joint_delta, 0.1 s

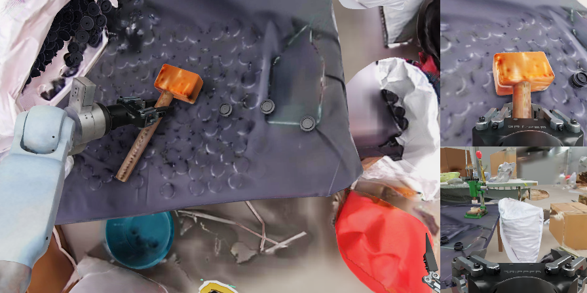R joints -97 80 33 129 10 -13 -5, 424 -197 127, 96 16 -23, 16 -99 -3, 103. L joints -16 -46 73 -36 -71 27 49, 676 375 8, 35 -43 -83, -53 -82 20, 28. Camera 448 -3 859, 14 27 -95, 3 -96 -27

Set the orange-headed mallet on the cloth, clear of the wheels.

L485525498449508508471472
